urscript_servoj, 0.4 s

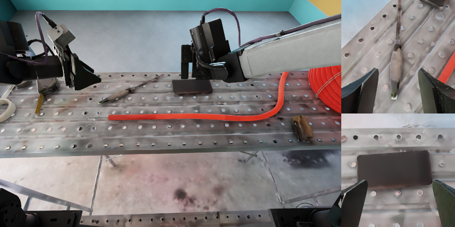R joints 36 114 72 5 30 20, 456 -90 123, 85 0 -52, 1 -100 2, 86. L joints 8 98 48 14 54 30, 409 258 147, 58 -74 -34, -78 -62 1, 52. Camera -7 24 511, 58 -2 -81, -1 -100 2
servoj([0.6280, 1.9930, 1.2553, 0.0873, 0.5300, 0.3458]) # right
rq_move(2) # right
servoj([0.1363, 1.7083, 0.8464, 0.2357, 0.9502, 0.5163]) # left
rq_move(102) # left

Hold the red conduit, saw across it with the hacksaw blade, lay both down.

servoj([0.6901, 2.0585, 1.2077, 0.1775, 0.5761, 0.3882]) # right
rq_move(0) # right
rq_move(103) # left
